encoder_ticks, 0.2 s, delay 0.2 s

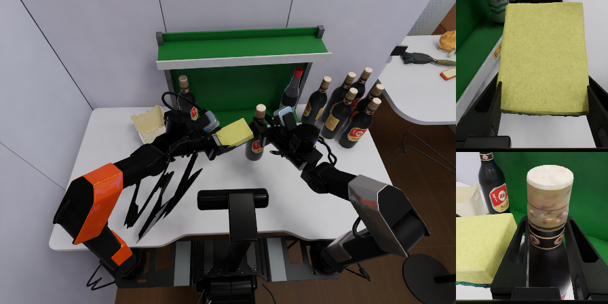R joints 33 89 -47 -37 -1 2, 352 -93 269, 84 53 -9, 53 -85 0, 27. L joints -39 98 -69 -6 -24 10, 307 -1 229, 41 -84 -36, -90 -43 -2, 63. Camera -131 23 838, 54 -3 -84, -2 -100 2
2427,3062,1513,1627,2035,2067,27,1609,3163,1262,1976,1780,2165,63

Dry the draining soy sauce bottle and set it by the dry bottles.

2436,3045,1486,1622,2005,2070,0,1604,3225,1437,1747,1783,2162,23
